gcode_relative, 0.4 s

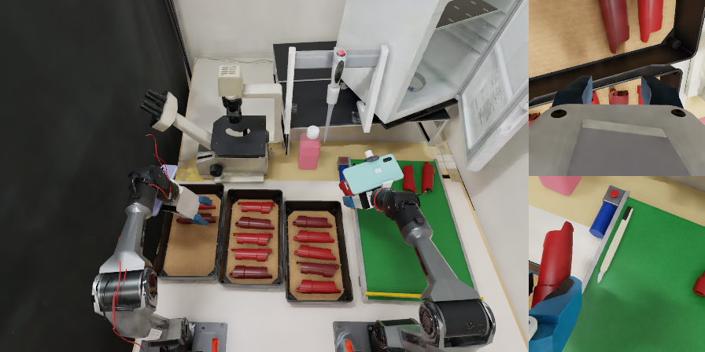R 384 -240 126, 59 8 -80, 29 -95 12, 35. L 337 227 123, 25 -23 -94, 95 -14 28, 45. Camera -117 25 1007, 56 2 -83, 1 -100 -2

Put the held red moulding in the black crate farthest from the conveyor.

T1 G91 G1 X-36.8 Y38.5 Z6.0 A-3.9 B-0.9 C9.5 S28.7
T2 G91 G1 X-13.8 Y-53.4 Z13.2 A-1.4 B-1.9 C-5.6 S49.1
